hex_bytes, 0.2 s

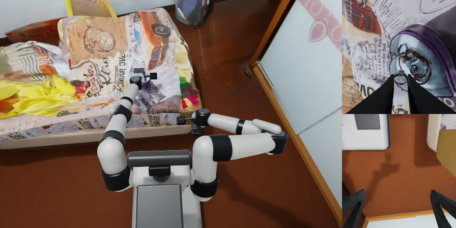R 142 1053 454, 0 100 -4, -1 4 100, 89. L -193 1114 845, -2 80 60, 2 60 -80, 18. Camera 1171, 0 89 46, 100 0 0

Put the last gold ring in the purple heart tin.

8008008008008008000107E8810831800800800D78
